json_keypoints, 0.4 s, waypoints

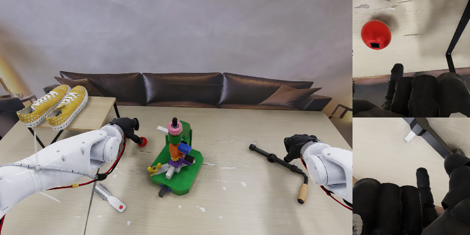R 517 -442 69, 13 17 -98, -80 59 0, 29, tips -44 -128 196, -23 -160 196, -42 -128 96, -29 -131 86, -8 -124 83. L 618 172 65, 15 -47 -87, 95 30 0, 63, tips -38 111 205, -23 186 194, -28 134 93, -16 135 89, 2 128 78. Camera 83 -17 686, 72 1 -69, 1 -100 -1
{"right": {"points": [501.9, -463.2, 186.3, 536.8, -456.9, 69.1, 497.7, -427.9, 69.1], "thumb": [-44.1, -127.7, 195.9], "index": [-23.2, -159.5, 195.7], "middle": [-42.2, -128.0, 96.2], "ring": [-28.7, -131.2, 86.3], "little": [-8.1, -123.9, 83.5]}, "left": {"points": [600.1, 228.5, 169.2, 657.3, 184.1, 64.9, 578.5, 159.0, 65.2], "thumb": [-37.7, 110.7, 204.8], "index": [-23.5, 185.7, 193.7], "middle": [-28.2, 133.7, 93.0], "ring": [-15.9, 135.1, 89.2], "little": [2.2, 127.8, 77.7]}}

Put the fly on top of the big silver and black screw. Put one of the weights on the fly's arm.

{"right": {"points": [510.3, -454.9, 139.1, 546.0, -448.9, 22.0, 505.1, -419.2, 21.9], "thumb": [-43.8, -127.9, 195.8], "index": [-23.0, -159.3, 195.6], "ring": [-28.8, -131.3, 86.2]}, "left": {"points": [599.8, 215.6, 126.8, 658.6, 172.9, 23.1, 582.7, 145.2, 22.9], "thumb": [-36.4, 111.9, 204.8], "index": [-23.3, 185.5, 193.7], "middle": [-28.4, 133.9, 92.9], "ring": [-16.0, 135.2, 89.2]}}
